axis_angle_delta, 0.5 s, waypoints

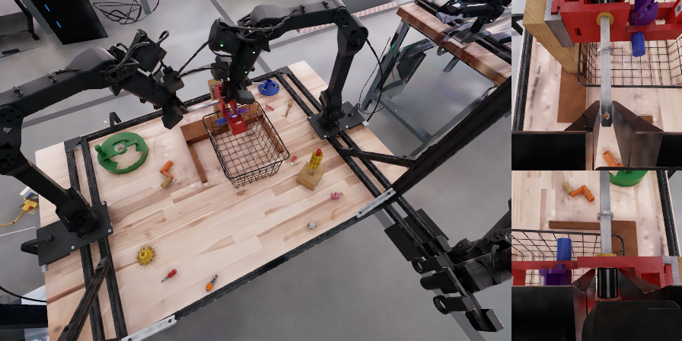R 107 -79 232, 13 46 -88, 99 -4 12, 19. L 112 54 236, 3 -55 -84, -100 4 -7, 10. Camera -445 102 774, 44 -23 -87, -46 -89 1

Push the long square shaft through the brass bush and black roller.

right gripper: 0.0
left position: 0.0 -0.5 0.0; rotation: -1.00 0.06 0.07 0.7; gripper: 0.0
